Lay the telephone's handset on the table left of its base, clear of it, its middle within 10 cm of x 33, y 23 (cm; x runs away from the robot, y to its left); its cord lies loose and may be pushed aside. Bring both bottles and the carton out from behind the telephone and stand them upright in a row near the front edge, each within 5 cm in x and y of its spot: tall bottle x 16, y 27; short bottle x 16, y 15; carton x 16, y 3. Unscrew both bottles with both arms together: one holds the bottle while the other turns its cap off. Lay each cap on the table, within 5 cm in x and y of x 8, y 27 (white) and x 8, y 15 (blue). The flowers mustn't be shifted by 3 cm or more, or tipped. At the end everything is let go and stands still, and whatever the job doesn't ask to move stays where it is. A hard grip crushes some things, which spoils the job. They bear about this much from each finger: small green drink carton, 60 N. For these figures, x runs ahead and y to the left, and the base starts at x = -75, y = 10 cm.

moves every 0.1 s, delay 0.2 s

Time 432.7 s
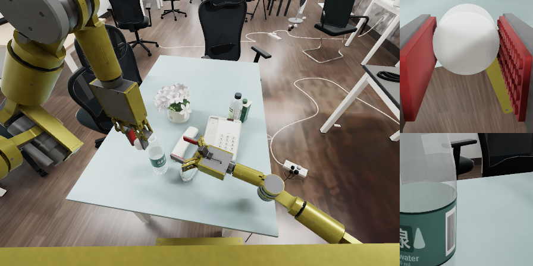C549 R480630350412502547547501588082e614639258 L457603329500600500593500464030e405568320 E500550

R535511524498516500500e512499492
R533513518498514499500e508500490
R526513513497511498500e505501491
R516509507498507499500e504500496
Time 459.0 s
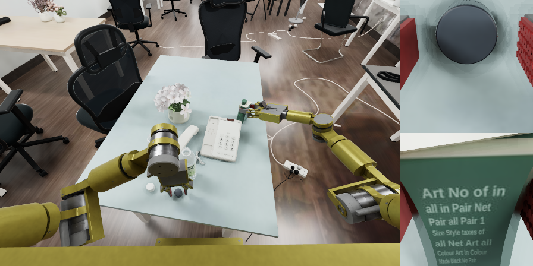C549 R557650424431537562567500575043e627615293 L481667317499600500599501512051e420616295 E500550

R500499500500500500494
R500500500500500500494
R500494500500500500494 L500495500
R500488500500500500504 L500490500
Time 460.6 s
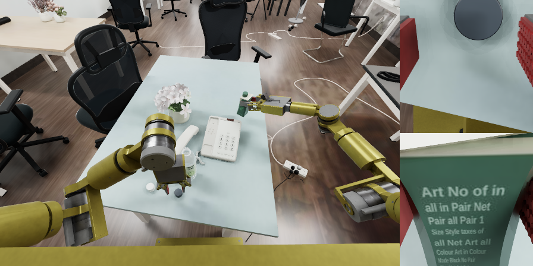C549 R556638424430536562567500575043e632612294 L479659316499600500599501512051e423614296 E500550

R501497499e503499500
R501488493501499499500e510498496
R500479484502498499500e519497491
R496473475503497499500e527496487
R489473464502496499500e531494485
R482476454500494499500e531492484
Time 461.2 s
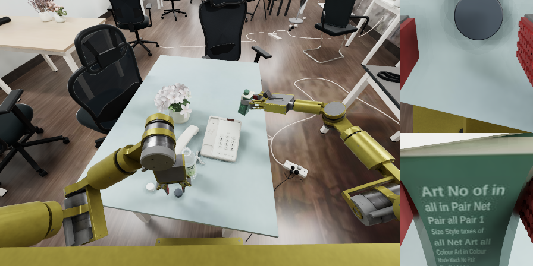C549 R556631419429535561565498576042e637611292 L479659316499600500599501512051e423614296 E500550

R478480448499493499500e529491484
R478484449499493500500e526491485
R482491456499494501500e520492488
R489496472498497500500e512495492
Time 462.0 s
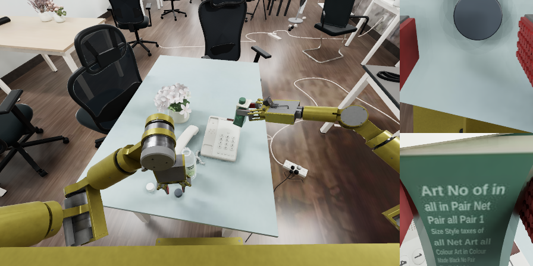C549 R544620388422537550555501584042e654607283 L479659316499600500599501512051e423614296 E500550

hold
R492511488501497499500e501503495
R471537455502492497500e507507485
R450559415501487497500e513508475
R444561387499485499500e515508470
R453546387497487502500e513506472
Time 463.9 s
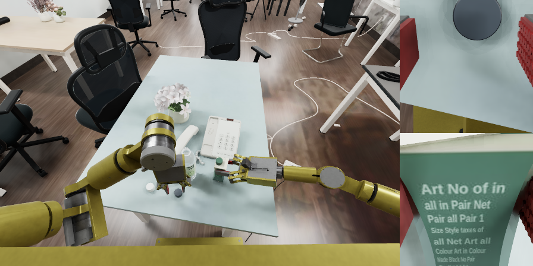C549 R519649336412537531533500594046e660613267 L479659316499600500599501512051e423614296 E500550

R500500500500500500514
hold
hold
hold
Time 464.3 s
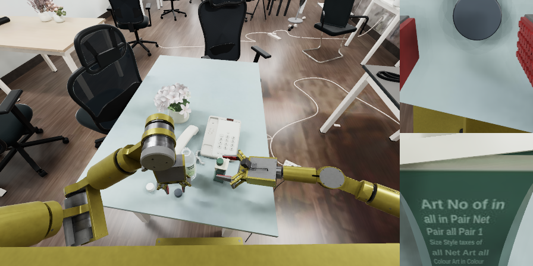C549 R519649337412537531533500594082e660613267 L479659316499600500599501512051e423614296 E500550

hold
R505496498 L500494500
R509493497 L500489500
R506495498 L501492500
R507495498 L501492500e498493507
R510493497 L500489500e498491509
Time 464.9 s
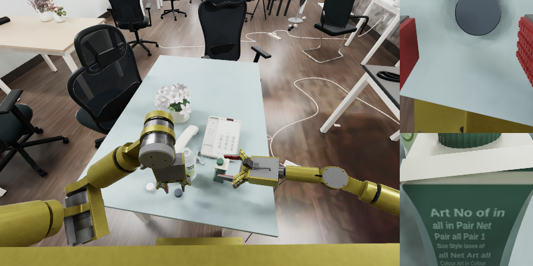C549 R520647336412536531533500594082e661612266 L479656316499600500599501512051e424613296 E500550

R507496498 L499492502
R506496497 L496493502
R509493496 L492491502
R506495498 L495494501
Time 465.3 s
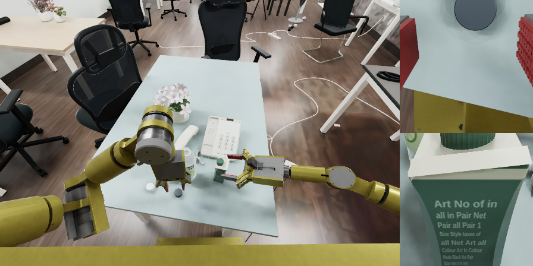C549 R523645335412536531533500594082e664610264 L479653316499600500599501512051e424611299 E500550

R507495498 L495493501e492493508
R510493497 L493490502e490491510
R506496498 L494493503
R506495498e507491499 L495494501
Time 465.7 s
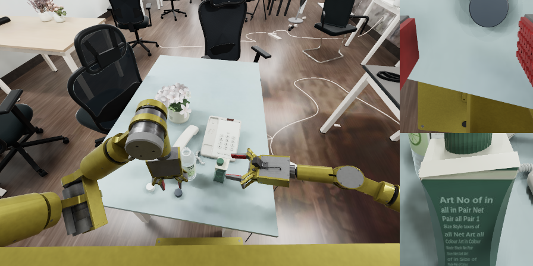C549 R527642334412536531533500594082e667607263 L476649316499600499599501512051e422609301 E500550

R509492497 L492491501
R507496497 L495494501e491493508
R507496497 L495493502e489491509
R509493497 L491490503
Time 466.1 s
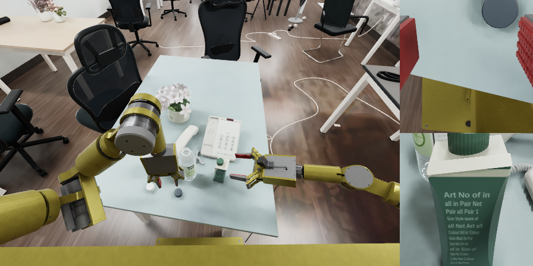C549 R530640332412536531533500594082e670604261 L474646316499600499599501512051e420607302 E500550

R506496498 L495494502
R502499499 L499498501
Le496497503
Le495497503
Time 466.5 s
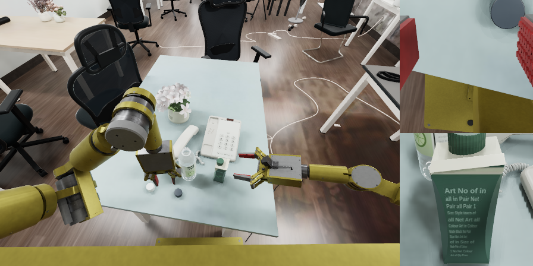C549 R533638332412536531533500594082e672602259 L472644317499600500599501512051e418605305 E500550

hold
hold
hold
hold
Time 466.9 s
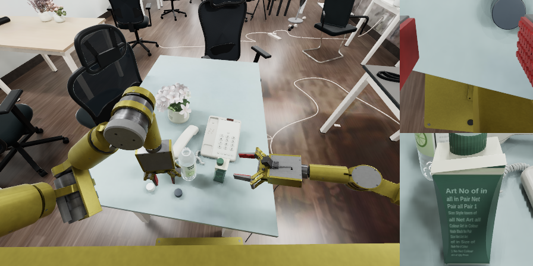C549 R533638331412536531533500594082e672602259 L471643317499600499599501512051e417604305 E500550

hold
hold
hold
hold
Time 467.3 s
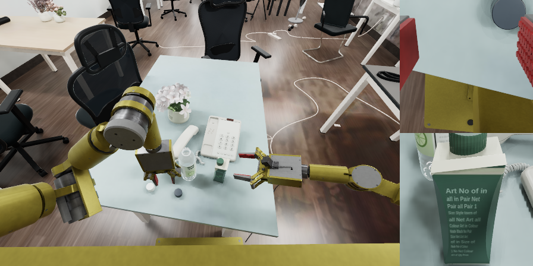C549 R533638331412536531533500594082e672602259 L471643317499600499599501512051e417604305 E500550

hold
hold
hold
hold
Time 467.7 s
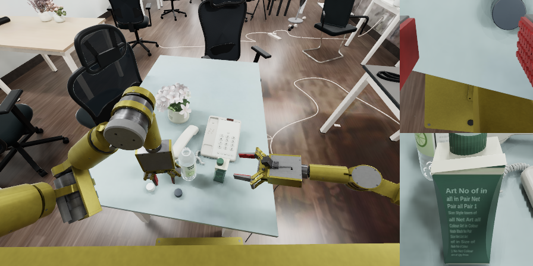C549 R533638331412536531533500594082e672602259 L471643317499600500599501512051e417604306 E500550

hold
hold
hold
hold
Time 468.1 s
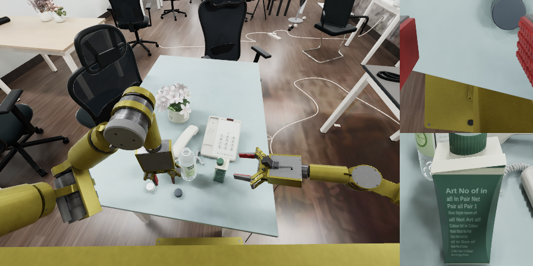C549 R533638331412536531533500594082e672602259 L471643317499600500599501512051e417604306 E500550

done
